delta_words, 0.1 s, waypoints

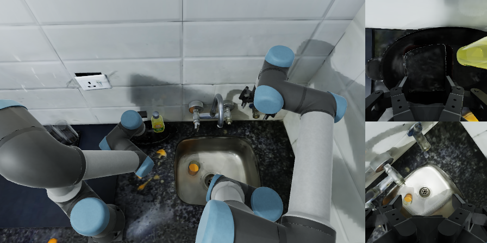R 284 731 488, 2 100 1, 79 -1 -61, 85. L -205 1003 521, -2 97 25, 100 0 10, 57. Camera 1042, 0 86 52, 100 0 0

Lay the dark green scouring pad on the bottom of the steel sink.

L right 15 up 22 near 46 tipnear 5 ccw 9 tipright 1 close 10
